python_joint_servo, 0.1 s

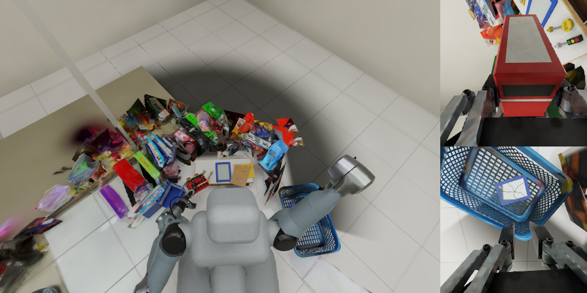R joints -89 -59 -21 112 -10 25 8, 214 -553 387, 3 -2 -100, 76 65 1, 23. L joints 114 -65 -41 -123 96 -21 -8, 332 188 330, 82 -47 -33, -9 47 -88, 50. Camera -85 35 1647, 47 -1 -88, -3 -100 -1
right.servo_j([-1.547, -1.022, -0.372, 1.951, -0.169, 0.436, 0.144])
right.gripper.move(0.023)
left.servo_j([1.989, -1.130, -0.717, -2.152, 1.671, -0.366, -0.135])
left.gripper.move(0.050)

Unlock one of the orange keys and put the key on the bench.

right.servo_j([-1.569, -1.049, -0.289, 1.951, -0.111, 0.428, 0.111])
right.gripper.move(0.020)
left.servo_j([1.959, -1.112, -0.676, -2.125, 1.770, -0.326, -0.203])
left.gripper.move(0.009)
